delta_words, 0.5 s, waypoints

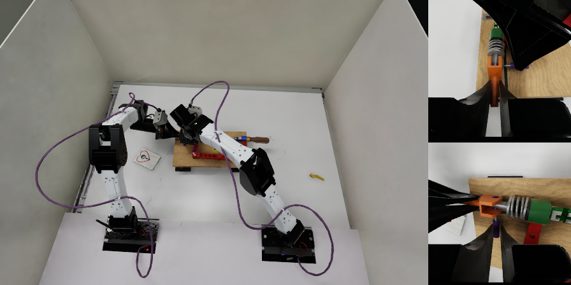R -125 884 481, -25 86 45, 95 30 -3, 9. L -163 886 516, 97 25 -4, -5 1 -100, 10. Camera 984, 0 88 47, 100 0 0

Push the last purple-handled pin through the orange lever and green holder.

R left 1 up 1 away 5 tipaway 1 tipleft 1 close 9 L right 0 tipaway 0 close 10
